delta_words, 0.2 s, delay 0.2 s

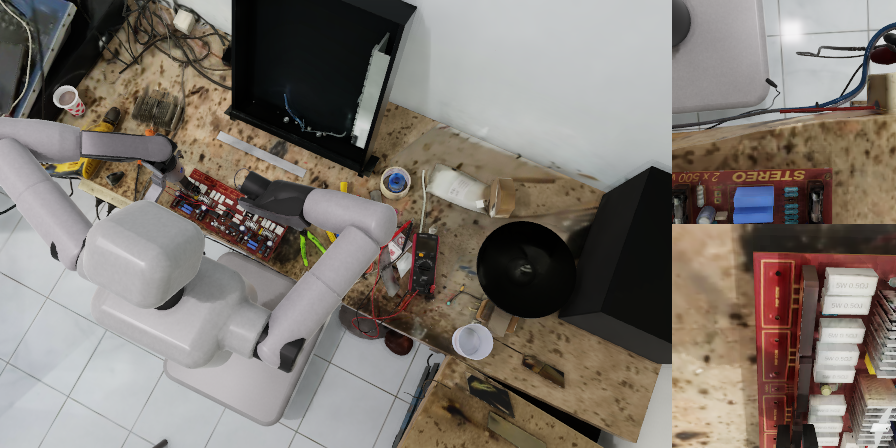R -232 1423 420, -22 97 12, -47 0 -88, 7. L -421 1421 474, 0 100 1, -88 -1 48, 36. Camera 1482, 0 97 25, 100 0 0

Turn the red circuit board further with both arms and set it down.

R left 2 down 23 ccw 1 close 7 L left 3 down 24 near 4 ccw 1 close 17
